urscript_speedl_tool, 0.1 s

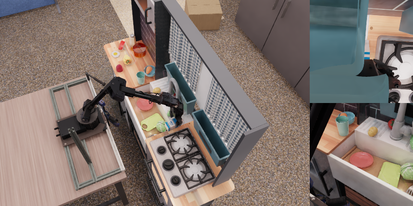R 95 1154 655, 5 100 3, 45 0 -89, 49. Camera 1214, 0 84 55, 100 1 0

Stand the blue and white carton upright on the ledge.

speedl(in_tool([0.013, -0.004, 0.026, 0.00, 0.00, 0.00]), a=5)
rq_move(27)
